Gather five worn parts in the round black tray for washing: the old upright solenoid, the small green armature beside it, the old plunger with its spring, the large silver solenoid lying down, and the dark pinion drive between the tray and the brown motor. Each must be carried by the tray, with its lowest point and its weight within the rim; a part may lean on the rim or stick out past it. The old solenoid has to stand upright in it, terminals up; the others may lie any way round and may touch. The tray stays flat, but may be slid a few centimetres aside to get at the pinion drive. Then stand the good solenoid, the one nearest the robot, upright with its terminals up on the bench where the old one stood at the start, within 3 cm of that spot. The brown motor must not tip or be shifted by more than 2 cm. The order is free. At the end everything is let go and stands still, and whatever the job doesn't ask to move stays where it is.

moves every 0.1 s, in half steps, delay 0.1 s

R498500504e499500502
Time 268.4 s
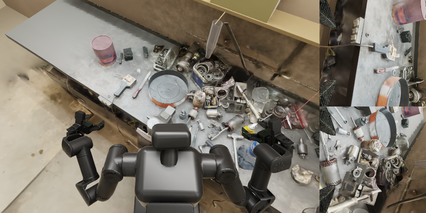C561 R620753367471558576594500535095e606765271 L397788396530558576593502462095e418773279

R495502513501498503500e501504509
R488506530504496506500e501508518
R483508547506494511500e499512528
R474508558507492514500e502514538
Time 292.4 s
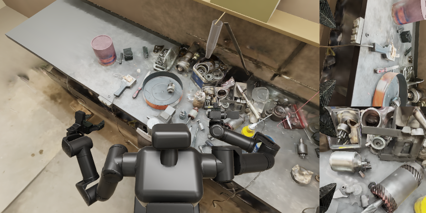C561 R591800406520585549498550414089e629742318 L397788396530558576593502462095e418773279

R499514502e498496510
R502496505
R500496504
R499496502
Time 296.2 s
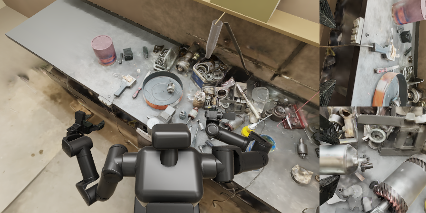C561 R591809410524585547491550414061e624748321 L397788396530558576593502462095e418773279

hold
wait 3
R500478500
R500456500
R494422508502494496490
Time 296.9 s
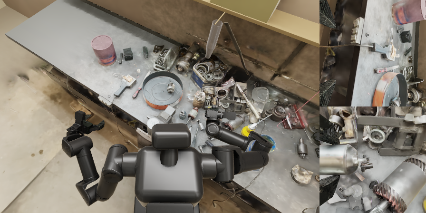C561 R591806409524586546491549413061e624746322 L397788396530558576593502462095e418773279

R486406512501490492490
R470416526504476484490
R455432535505464478490
R438462539504454469490e496456552
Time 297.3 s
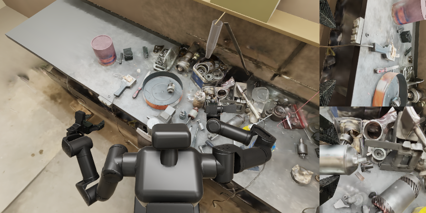C561 R587791412525583549506549413061e626739328 L397788396530558576593502462095e418773279

R428476548505446463490e486468550
R420484551504442460490
R420486551503444462490
R421490549503444462490
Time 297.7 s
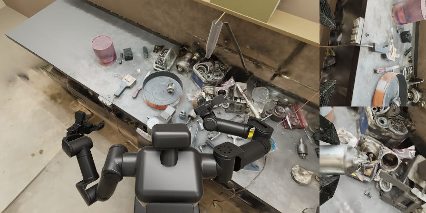C561 R572787421524576560550543425061e624733337 L397788396530558576593502462095e418773279

R421490549503444462490
R421490549503444462490
R420488551503444462490
R420488551503444462490e470460552
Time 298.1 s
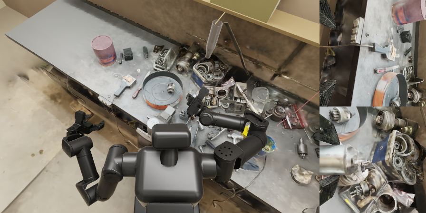C561 R556787430517570570586524455061e619730345 L397788396530558576593502462095e418773279

R420486551503444462490e465454553
R422482552505444463490
R423480555505444463490
R423484555505444461490
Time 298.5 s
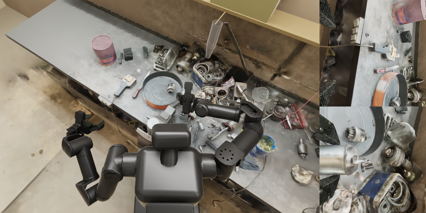C561 R539786439504566575600499496061e612722354 L397788396530558576593502462095e418773279

R422482556505446461490
R421480554505446461490
R420480556505446461490
R420478556505446461490
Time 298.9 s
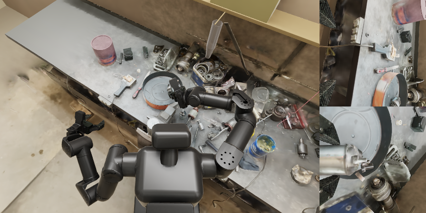C561 R523786448490567574589472537061e600713364 L397788396530558576593502462095e418773279

R420478556505446461490
R420478556507444462490
R422480556507444462490
R434500555508454466490
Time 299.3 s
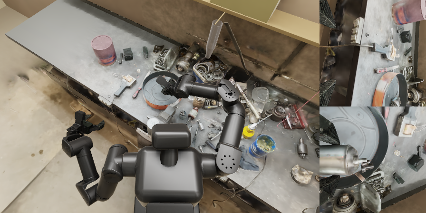C561 R507785457478570568556452568061e583704371 L397788396530558576593502462095e418773279

R444516552508460471490
R464554544504474480490
R483580541504484486490e446566504
R500596530503494493490e465584501
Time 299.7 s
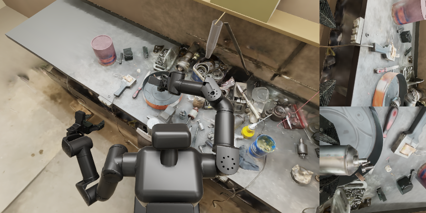C561 R496791466473572563527442577061e567703373 L397788396530558576593502462095e418773279

R505602519
R503582514
R505564513
R505544513
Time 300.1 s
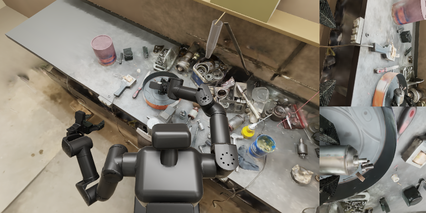C561 R497808470473573563524442578061e561717372 L397788396530558576593502462095e418773279

R504534510
R502522510
R501518507e499532493
R501508507504502502514e502524494
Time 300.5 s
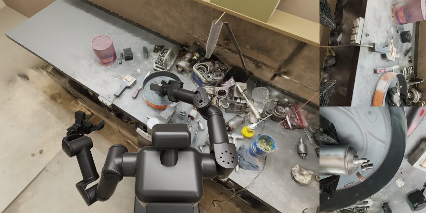C561 R498814471473573563524442578061e558722371 L397788396530558576593502462095e418773279

R501506503500504504514
R506500507502502501512
R507502503503502499506
R503506497
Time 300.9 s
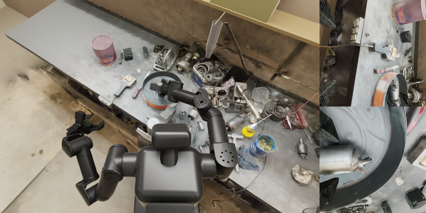C561 R497814472473572564525441577073e559725371 L397788396530558576593502462095e418773279

R504508495
R505508498
R504506500
R503504499
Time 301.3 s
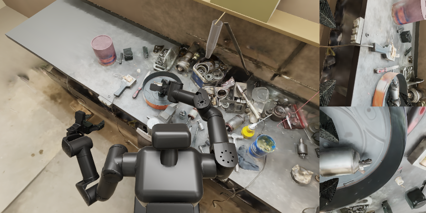C561 R497814472473572564525441576074e559725371 L397788396530558576593502462095e418773279

hold
hold
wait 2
R499482491
R500464485
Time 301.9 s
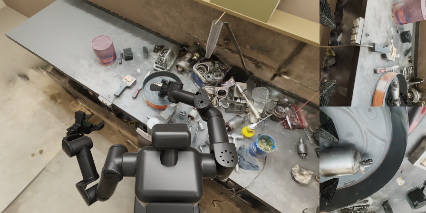C561 R498814471474572564525441576074e560724371 L397788396530558576593502462095e418773279

R501434477499500502500
R509418469498502504500
R529416451494510508482
R550424436491516511482e600464494
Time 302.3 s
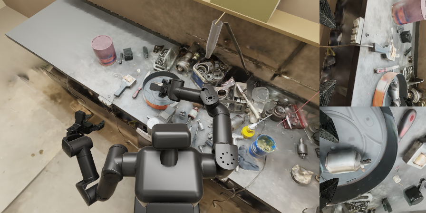C561 R499804464474573563528443577072e569716372 L397788396530558576593502462095e418773279

R575446425485524515485e616484481
R589464416480530522494
R602480412478532521500
R608482413478532521500
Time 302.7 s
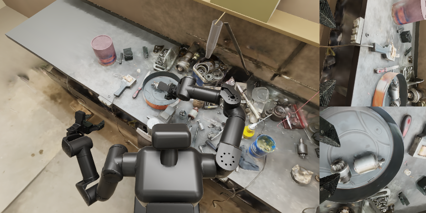C561 R514795447477578558548457577056e591712368 L397788396530558576593502462095e418773279

R606482412480532522500
R608482413480534522500
R609484411478532521500
R608482413479532519500
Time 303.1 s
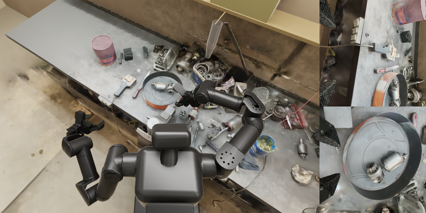C561 R534792428477583550569478569056e613713355 L397788396530558576593502462095e418773279

R610482413479534519500
R608482413479534519500
R612484412479536519500
R610484413481536520500
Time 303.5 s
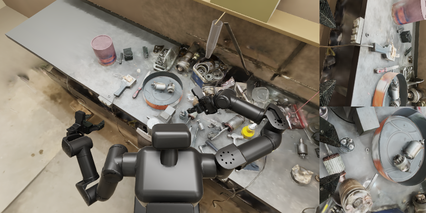C561 R554789409475587541585499553056e630711335 L397788396530558576593502462095e418773279

R595502423482530516500
R582520434486526514500
R549554455489518511500
R529582471491512505500
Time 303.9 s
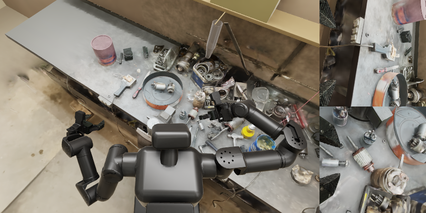C561 R571791395472589537593515535056e639708315 L397788396530558576593502462095e418773279

R506582481493506501500
R499570493
R492538499
R497516497
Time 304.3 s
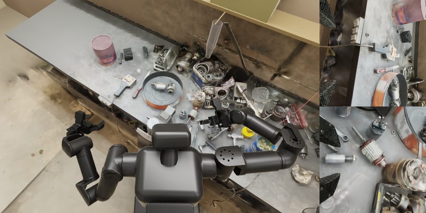C561 R573804393472589535594517530056e639711314 L397788396530558576593502462095e418773279

hold
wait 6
R503504488502498501500
R507508473502496501500
R504530474
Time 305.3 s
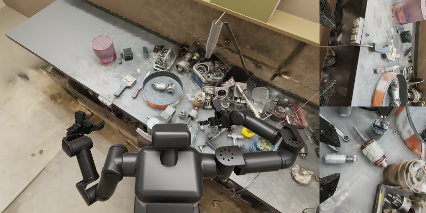C561 R573806392471589536593517532056e639711314 L397788396530558576593502462095e418773279

R497548486498498499500
R490550492
R489544495
R492534499
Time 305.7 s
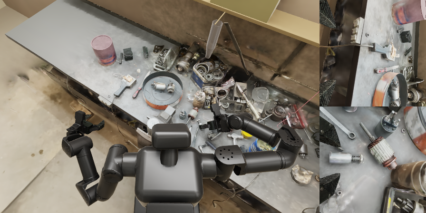C561 R572814390471589535593517533056e639713314 L397788396530558576593502462095e418773279

R493528497
R494520498
R496518498
R498510499499500502460
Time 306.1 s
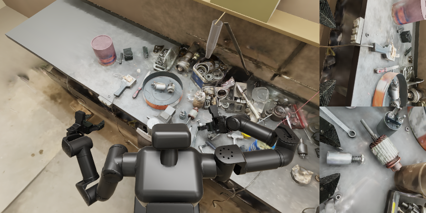C561 R571819389471589535593517533056e638715316 L397788396530558576593502462095e418773279

R498504499500500500460
R500500500500500500460
R500500500500500500470
R500500500500500500473
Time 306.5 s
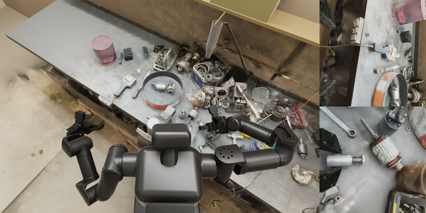C561 R571820389471589535593518533029e638715316 L397788396530558576593502462095e418773279

R500500500500500500473
R500500500500500500473
R502490501
R504480502
R507462505
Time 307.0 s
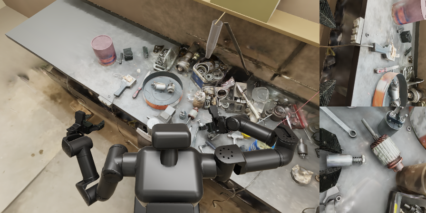C561 R571819389471590534593518533029e638715316 L397788396530558576593502462095e418773279

R507448509
R508448512
R506452511
R503470508
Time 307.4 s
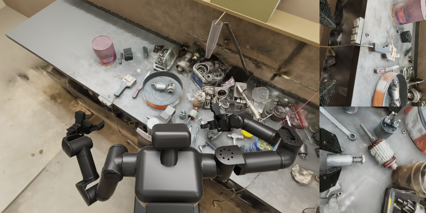C561 R572812389471590533593518533029e639712314 L397788396530558576593502462095e418773279

R501484507
R501494503
R499494502
R498494504
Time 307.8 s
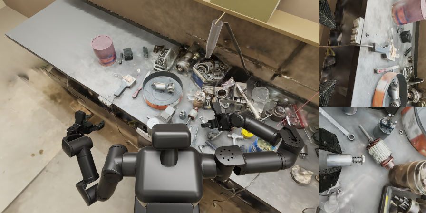C561 R573809390471589534593518533029e639711313 L397788396530558576593502462095e418773279

R498494504
R499496502
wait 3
R499476502
R500452500
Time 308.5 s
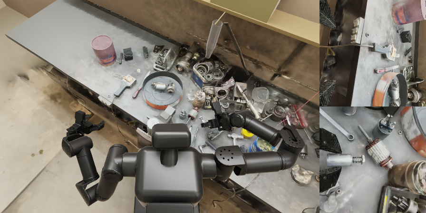C561 R573808389471589534593518533029e639711313 L397788396530558576593502462095e418773279

R490424513
R483410521
R454422544504496500490
R430442558506494500490
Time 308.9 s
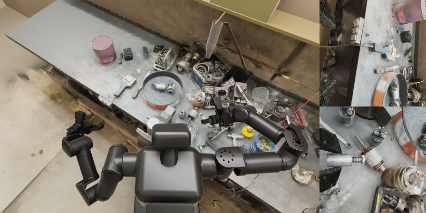C561 R570794391471590534593518532029e638709314 L397788396530558576593502462095e418773279

R404474568504492502490
R390492578504494502490
R380502580502492501490
R380504576502492501490
